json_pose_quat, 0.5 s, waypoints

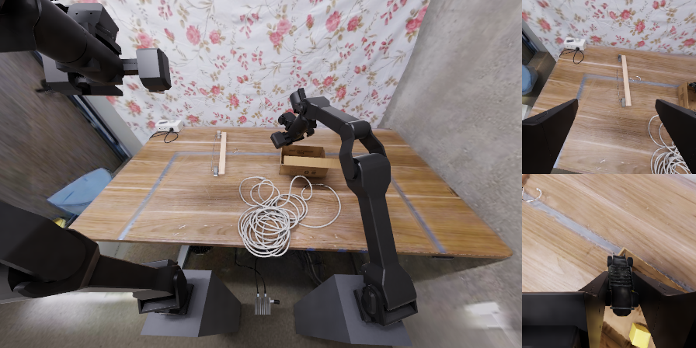R 555 -68 114, 44 24 -87, 52 -85 2, 22. L 316 300 416, 73 10 -67, 14 -99 0, 85. Camera -48 24 543, 69 3 -72, 3 -100 -1
{"right": {"position": [0.555, -0.068, 0.114], "rotation": [0.059, -0.929, -0.265, -0.253], "gripper": 0.022}, "left": {"position": [0.316, 0.300, 0.416], "rotation": [0.026, -0.913, -0.064, -0.402], "gripper": 0.085}}

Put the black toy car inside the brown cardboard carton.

{"right": {"position": [0.553, -0.102, 0.118], "rotation": [0.064, -0.934, -0.255, -0.240], "gripper": 0.000}, "left": {"rotation": [0.026, -0.913, -0.063, -0.402], "gripper": 0.086}}
